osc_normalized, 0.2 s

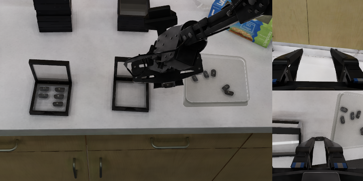R 424 -228 49, 29 -27 -92, -14 -96 24, 21. L 292 313 487, 99 7 10, 7 -100 -2, 65. Camera 1 0 701, 53 -19 -83, -21 -97 9

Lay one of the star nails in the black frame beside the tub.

[0.023, 0.209, -0.016, 0.117, -0.138, -0.057, 0.50, 0.000, 0.000, 0.000, 0.000, 0.000, 0.000, -1.00]
